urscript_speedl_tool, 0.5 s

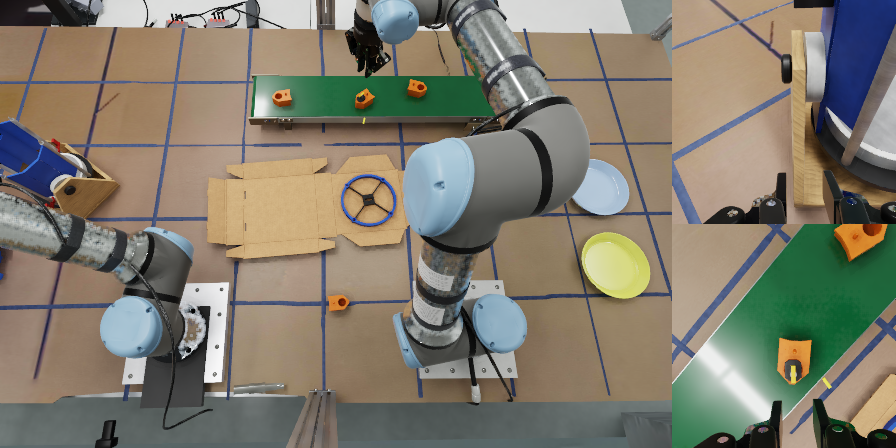R 84 764 677, 0 100 0, 68 0 -73, 24. L -912 878 412, 43 67 60, 81 0 -58, 28. Camera 987, 1 95 31, 100 -1 0

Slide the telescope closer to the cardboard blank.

speedl(in_tool([0.000, 0.000, 0.000, 0.00, 0.00, 0.00]), a=5) # right
rq_move(185) # right
speedl(in_tool([0.001, -0.001, 0.057, -0.01, 0.00, 0.01]), a=5) # left
rq_move(174) # left
